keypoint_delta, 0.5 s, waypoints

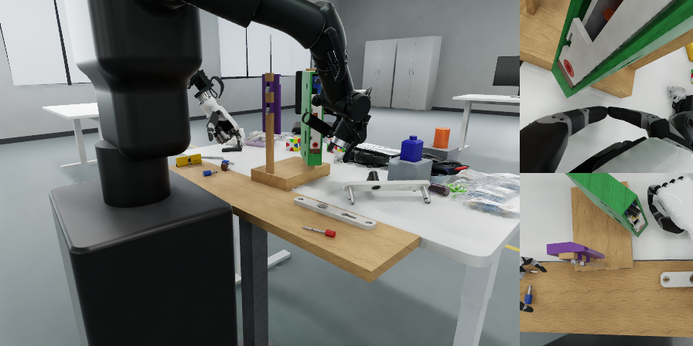R 206 223 963, -27 74 62, 46 -46 76, 0, tips -3 126 200, -3 147 204, -13 120 143, -34 125 145, -52 130 146. L -111 226 1042, 10 65 -75, 76 43 48, 93, tips 10 78 206, 12 190 214, 20 120 144, 41 126 145, 59 131 145. Camera 348, 0 30 95, 100 1 0

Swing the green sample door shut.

R490505501499500500499500500t500500500i500500500 L500500500504502502497498498t500500500i500500500m500500500
